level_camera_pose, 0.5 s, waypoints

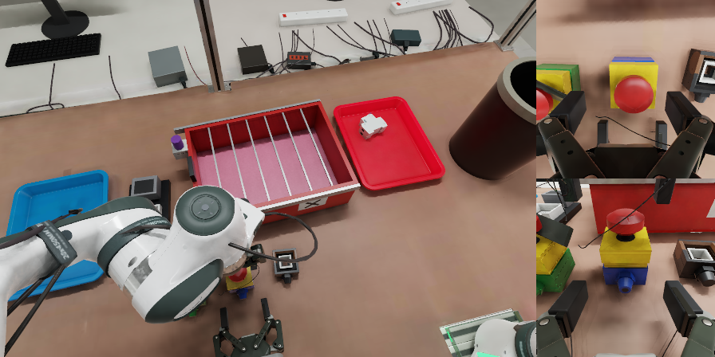R -62 748 70, -20 34 92, 98 0 21, 82. L -86 680 138, -3 100 1, 98 3 21, 83. Camera 790, -1 88 48, 100 1 0
R485687267480534592598500521082 L479670284497600501598503521083

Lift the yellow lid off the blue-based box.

R485687268480535591598500522082 L481670284500600500598500521083
